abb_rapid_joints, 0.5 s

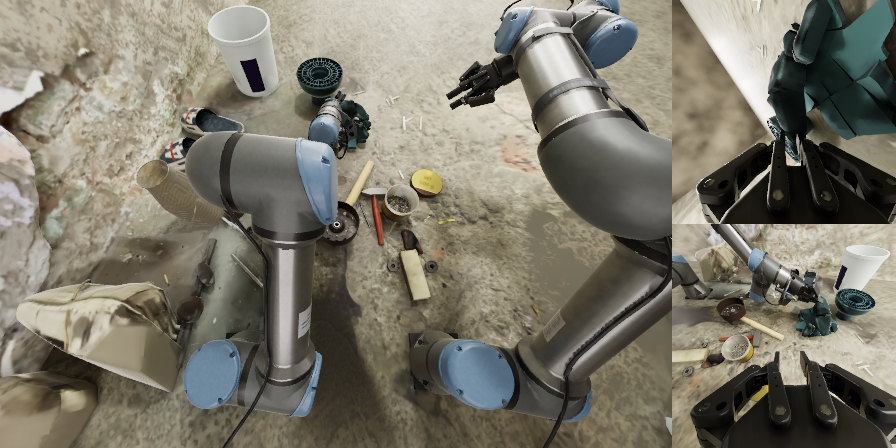R joints -100 -125 -62 -99 137 -112, 682 -318 265, -5 75 -66, 100 7 0, 33. L joints -98 -135 -94 22 91 118, 816 22 135, 88 -10 -46, -34 53 -78, 18. Camera 77 14 769, 40 0 -92, 0 -100 0
T_ROB_R: MoveAbsJ [-99.9,-124.8,-61.6,-99.0,136.7,-111.8], vmax, fine, tool0;
T_ROB_R: g_MoveTo 33.5;
T_ROB_L: MoveAbsJ [-97.5,-135.4,-94.0,22.0,90.7,117.7], vmax, fine, tool0;
T_ROB_L: g_MoveTo 18.3;

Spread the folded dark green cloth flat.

T_ROB_L: MoveAbsJ [-95.3,-135.9,-95.3,22.4,86.8,111.7], vmax, fine, tool0;
T_ROB_L: g_MoveTo 0.0;
